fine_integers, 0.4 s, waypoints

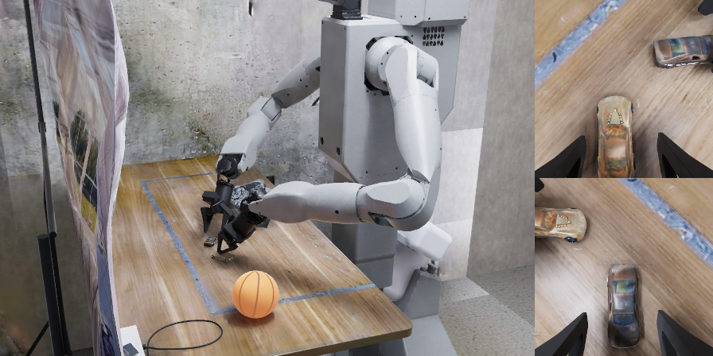R 505 -50 38, 39 44 -81, 74 -67 0, 55. L 505 74 39, 40 -44 -81, -74 -67 0, 55. Camera 957 1705 873, -32 -88 -34, -94 34 0
50507,-4978,3791,-25291,-11277,-8217,5459,50475,7430,3912,25332,-11198,8298,5543

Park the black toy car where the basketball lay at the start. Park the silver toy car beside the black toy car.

47564,-8463,8967,-25245,-11275,-8197,5550,47575,11215,9002,25495,-11227,8332,5576
